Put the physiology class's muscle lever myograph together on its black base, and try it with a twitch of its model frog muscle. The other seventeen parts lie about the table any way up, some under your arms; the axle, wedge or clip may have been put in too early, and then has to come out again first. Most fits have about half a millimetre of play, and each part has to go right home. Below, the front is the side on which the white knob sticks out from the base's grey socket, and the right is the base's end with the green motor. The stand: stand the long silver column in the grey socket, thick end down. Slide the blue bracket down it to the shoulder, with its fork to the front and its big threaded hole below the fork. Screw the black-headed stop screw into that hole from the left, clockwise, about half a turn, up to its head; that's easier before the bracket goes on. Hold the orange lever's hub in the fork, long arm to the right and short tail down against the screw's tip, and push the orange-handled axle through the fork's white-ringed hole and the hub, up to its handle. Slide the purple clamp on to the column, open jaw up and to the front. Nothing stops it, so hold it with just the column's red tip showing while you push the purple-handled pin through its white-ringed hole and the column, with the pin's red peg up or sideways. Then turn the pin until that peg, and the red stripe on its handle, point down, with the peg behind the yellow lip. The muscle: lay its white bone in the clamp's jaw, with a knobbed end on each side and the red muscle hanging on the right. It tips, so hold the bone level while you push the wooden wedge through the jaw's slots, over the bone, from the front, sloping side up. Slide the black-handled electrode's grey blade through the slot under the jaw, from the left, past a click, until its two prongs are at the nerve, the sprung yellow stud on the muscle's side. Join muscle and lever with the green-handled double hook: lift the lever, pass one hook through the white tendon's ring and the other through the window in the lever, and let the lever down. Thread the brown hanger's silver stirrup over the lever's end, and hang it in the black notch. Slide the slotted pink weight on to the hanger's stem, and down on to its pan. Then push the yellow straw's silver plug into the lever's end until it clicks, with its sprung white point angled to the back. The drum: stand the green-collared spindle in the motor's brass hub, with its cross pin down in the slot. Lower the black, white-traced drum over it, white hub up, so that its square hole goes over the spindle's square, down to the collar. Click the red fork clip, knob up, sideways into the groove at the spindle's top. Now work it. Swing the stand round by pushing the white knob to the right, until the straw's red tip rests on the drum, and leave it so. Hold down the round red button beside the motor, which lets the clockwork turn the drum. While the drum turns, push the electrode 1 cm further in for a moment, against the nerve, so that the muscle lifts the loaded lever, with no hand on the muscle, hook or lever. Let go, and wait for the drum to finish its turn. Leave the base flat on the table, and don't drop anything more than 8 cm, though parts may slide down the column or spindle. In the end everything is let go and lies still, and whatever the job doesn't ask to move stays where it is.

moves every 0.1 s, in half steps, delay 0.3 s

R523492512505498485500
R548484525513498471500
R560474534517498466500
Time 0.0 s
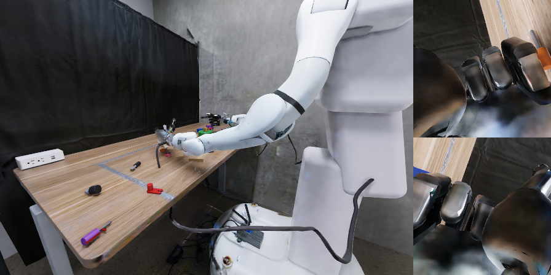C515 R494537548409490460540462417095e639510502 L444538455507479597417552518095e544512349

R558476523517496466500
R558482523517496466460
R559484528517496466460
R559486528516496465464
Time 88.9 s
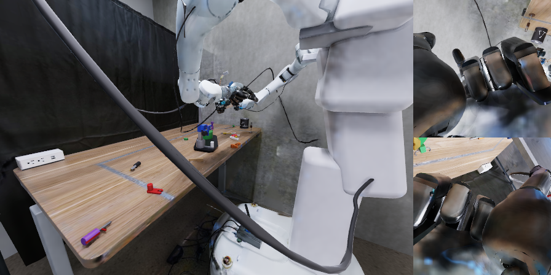C515 R510515493448537423584507446086e643460536 L559503433587550502508482598030e503446342

L529522490505518513500
L537538480507526519500
L543546479511530522500
Re490492503 L537546480511530522500
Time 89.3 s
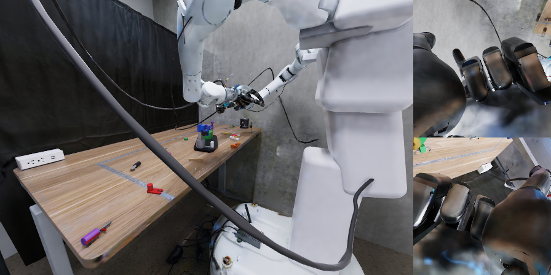C515 R510515493448537423584507446086e643460536 L565509430581558492522481596030e501447347

Re490492503 L529548487511528522500
L524550490513528525500
L519552496515526526500
L517552501517524525500
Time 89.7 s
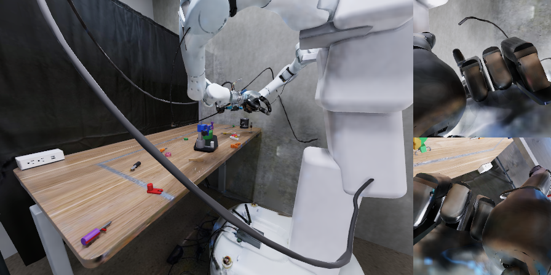C515 R510515493448537423584507446086e643459536 L572519425567571481545481587030e500449352

L511552510517522525500
L507552515518520526500
L497554525519518528500e499516522
L492552530519516528500e501518521
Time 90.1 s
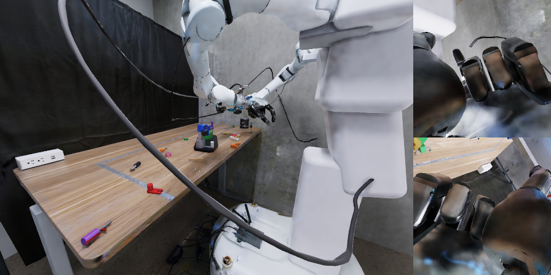C515 R510515493448537423584507446086e642459536 L575531425549585479563482576030e499451359

L486548543521510527500
L483544550522508529500
L489528532513506518500
Re490492503 L487520533512502516500
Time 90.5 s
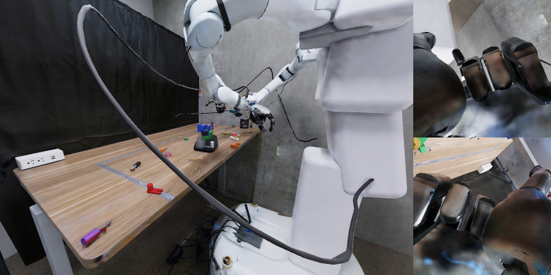C515 R510515493448537423584507446086e642459536 L572542431528595487574487566030e499453363

Re489492504 L474530546516500523500
L478524541514500520500
L476518542513498518500
L466522548515496521500
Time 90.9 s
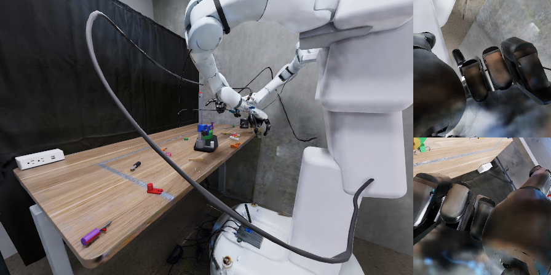C515 R510515493448537423584507446086e641458536 L567549439512599498577493564030e499453365

L466520548514496520500
L466516544511492519500
L457514545511490519500
L457512542510490517500e504516491
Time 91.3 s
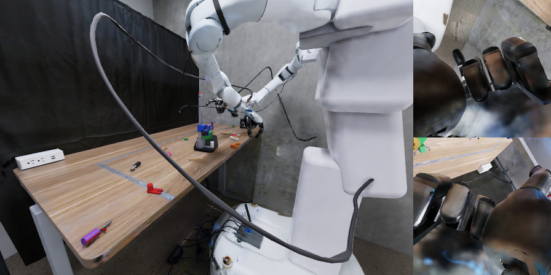C515 R510515493448537423584507446086e641458536 L560553449496600508575498566030e499454366

L473508525506494510500e502516492
L479504520507494508500
Re488492503 L475504520505492509500
Re488490503 L475504517505492509500
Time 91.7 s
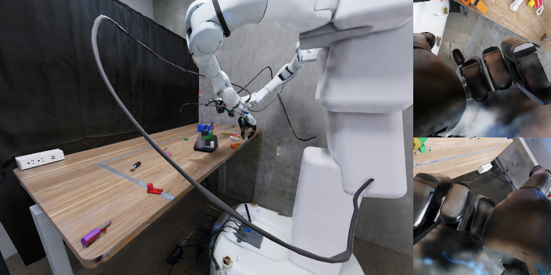C515 R510515493448537423584507446086e641457537 L553556455486598513572501570030e499455365

L480504514504494507500
L485504509503496505500
L486502508502496503500
L488502507502496503500
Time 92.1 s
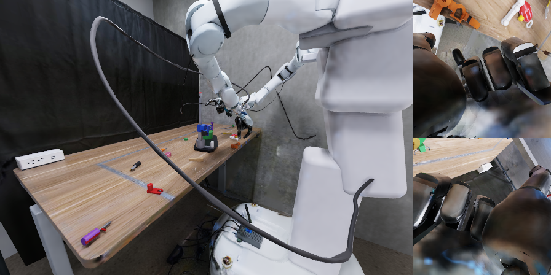C515 R510515493448537423584507446086e640456537 L548556459479597516568503574030e499456364

L489504509
L489504509502498503500
L489504509502498503500
L495502503
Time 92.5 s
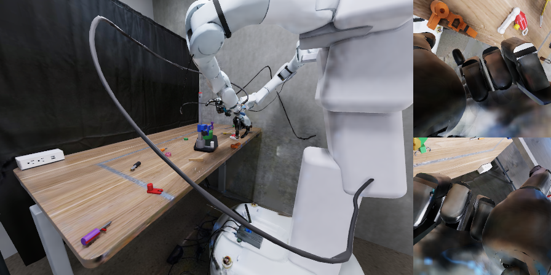C515 R510515493448537423584507446086e640456537 L545557461477596516566503575030e499456364

Re489494502
Re490494503
hold
hold
